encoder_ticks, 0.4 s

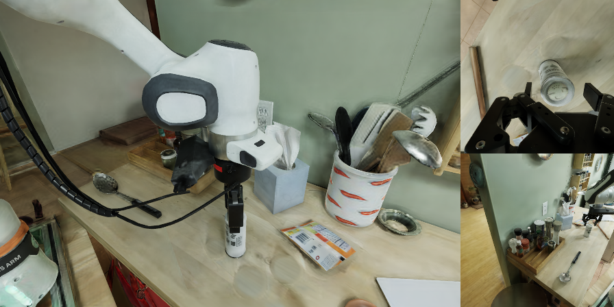R joints -16 0 -18 -136 2 137 0, 409 -277 110, -1 1 -100, 60 80 0, 78. Camera 178 -556 478, 55 67 -50, 77 -64 -2
1863,2047,1844,497,2071,3604,2048,78

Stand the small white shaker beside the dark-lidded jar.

1863,2070,1844,505,2077,3619,2040,78
